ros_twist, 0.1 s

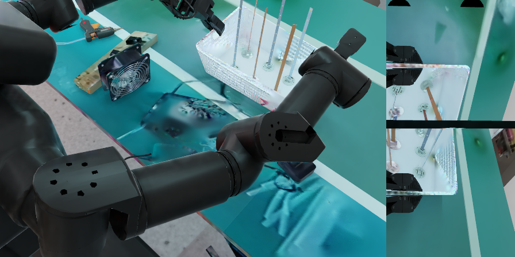R 744 -244 107, 57 24 -78, 6 -97 -25, 8. L 728 119 107, 50 -19 -85, 5 -97 25, 8. Camera -14 -456 914, 41 38 -83, 68 -74 -1

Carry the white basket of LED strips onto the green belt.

right_twist: {linear: {x: 0.000, y: 0.002, z: -0.025}, angular: {x: 0.00, y: 0.00, z: 0.00}}
right_gripper: {position: 0.000}
left_twist: {linear: {x: 0.003, y: -0.001, z: -0.021}, angular: {x: 0.00, y: 0.00, z: 0.00}}
left_gripper: {position: 0.000}
